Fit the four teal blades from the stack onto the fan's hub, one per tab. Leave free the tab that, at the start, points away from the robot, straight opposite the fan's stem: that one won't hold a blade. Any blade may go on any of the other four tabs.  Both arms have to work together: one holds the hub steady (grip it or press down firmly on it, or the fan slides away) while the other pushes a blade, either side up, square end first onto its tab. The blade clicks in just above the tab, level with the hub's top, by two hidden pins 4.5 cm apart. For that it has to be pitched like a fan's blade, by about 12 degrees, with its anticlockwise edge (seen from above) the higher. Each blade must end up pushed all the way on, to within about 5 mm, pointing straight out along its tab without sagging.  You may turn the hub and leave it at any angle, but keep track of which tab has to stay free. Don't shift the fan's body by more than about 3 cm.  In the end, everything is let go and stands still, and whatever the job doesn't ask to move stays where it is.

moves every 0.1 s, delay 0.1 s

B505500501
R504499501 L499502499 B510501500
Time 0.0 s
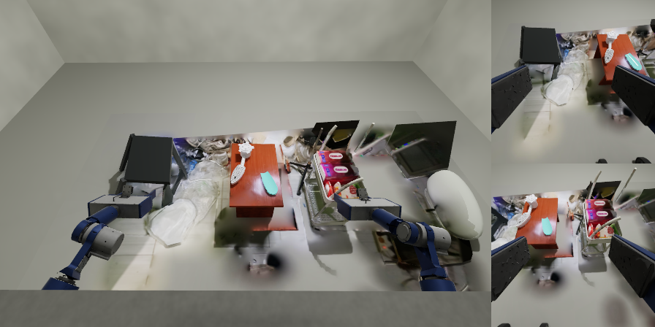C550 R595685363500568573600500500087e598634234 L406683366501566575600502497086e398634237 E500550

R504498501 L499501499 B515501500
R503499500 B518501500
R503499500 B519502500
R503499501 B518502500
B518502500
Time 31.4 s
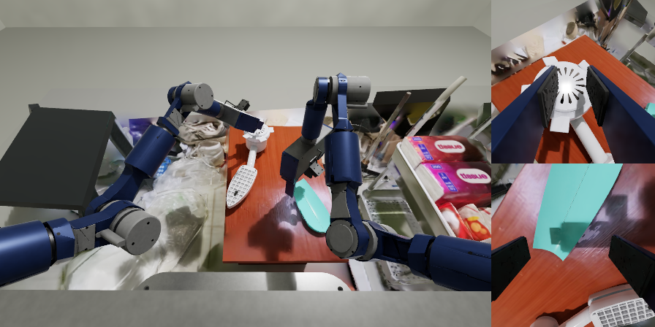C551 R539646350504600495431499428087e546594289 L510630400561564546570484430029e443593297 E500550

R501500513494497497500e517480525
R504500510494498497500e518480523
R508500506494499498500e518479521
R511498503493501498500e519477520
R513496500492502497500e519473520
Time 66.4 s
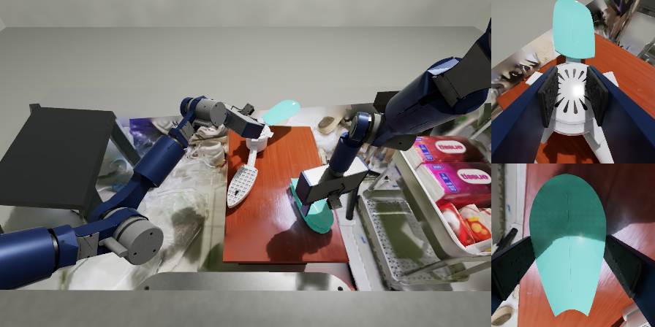C551 R551650332500600501405500469074e552512291 L512634404555563555571499430028e444595295 E500550

L499504498
L499504498
L499504498
L499503498
L499503498
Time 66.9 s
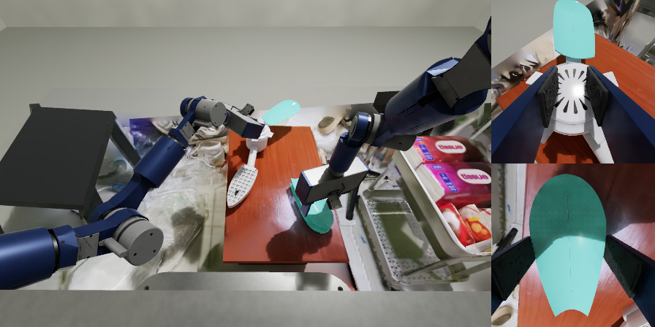C551 R551650332500600501405500469074e552512291 L512634404555563555571499430028e444595294 E500550

L499504498
L499504498
L499504498
L499504498
L500503498
L500503498
R498500502500498501500e502500501 L499504498
R492499508500494502500e504501504 L499504498
R486498515500489502500e507504507 L499504498
R483497522501484502500e509506510 L499504498
R482494529501482502500e511508512 L499504498
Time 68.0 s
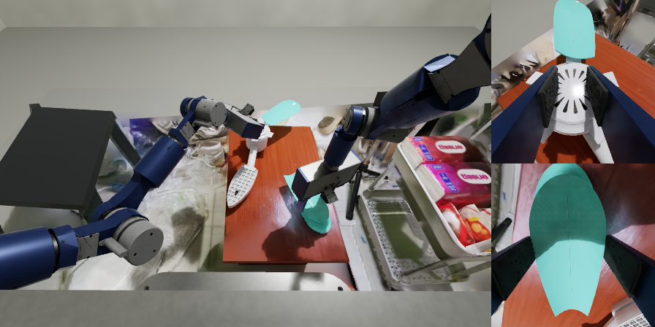C551 R547649337498600502410499457074e554513293 L512634404555563555571499430028e444595294 E500550

R484492534502480501500e513511514 L499504498
R488490540504479500500e514512515 L500504498
R494489544505479498500e515514515 L499503498
R501487546505481497500e515515515 L499503498
R509485545505483495500e515515514 L499504498
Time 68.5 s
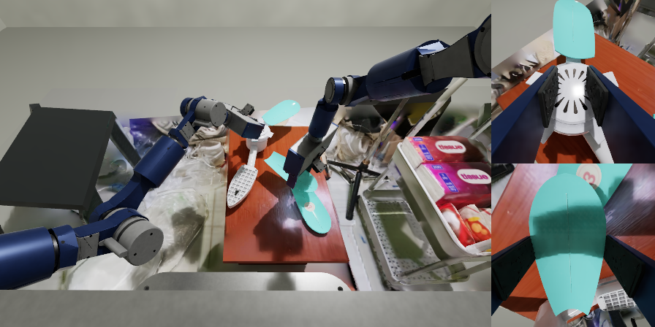C551 R540644358497600506433503425074e560519301 L512634404555563555571499430028e444595294 E500550

R515485544506486494500e514514512 L499504498
R517486540506489494500e513512510 L499504498
R518487534505492495500e511511508 L500504498
R516490525503494496500e508508506 L499504498
R510494514502497497500e504505503 L499503498
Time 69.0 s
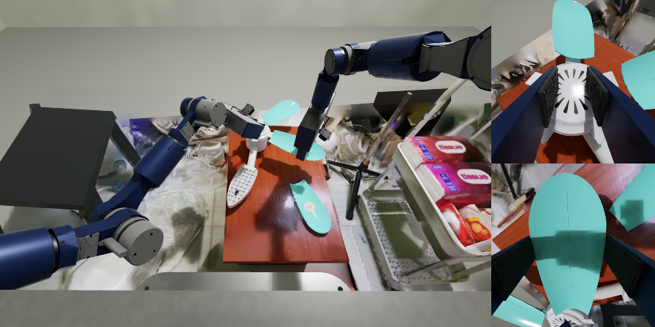C551 R548636379504599516453516413074e567525306 L512634404555563555571499430028e444595295 E500550

R503498505e502501501 L500503498
L499504498
L499504498
L499504498
L499504498
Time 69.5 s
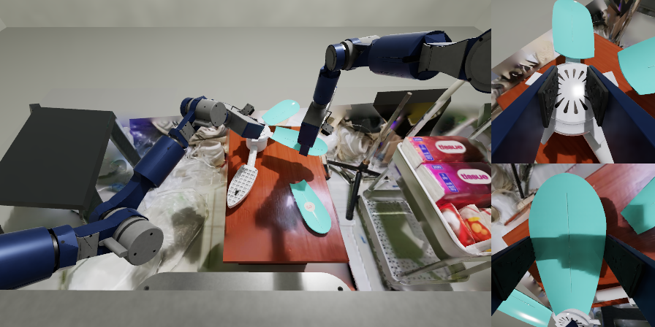C551 R550635381506598517455518412074e568527307 L512634404555563555571499430028e444595295 E500550

L499504498
L499503498
L499504497
L499504498
L499504498
L499504498
L500504498
